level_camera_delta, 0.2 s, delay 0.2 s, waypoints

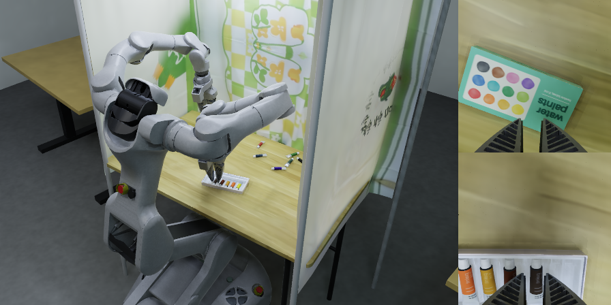R -56 1209 1575, 7 98 19, -94 0 34, 18. L -96 1123 1934, 9 99 12, -94 4 35, 19. Camera 1235, 0 56 83, 100 0 0

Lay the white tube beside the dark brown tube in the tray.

R502494500501500500501 L500501500500500500501
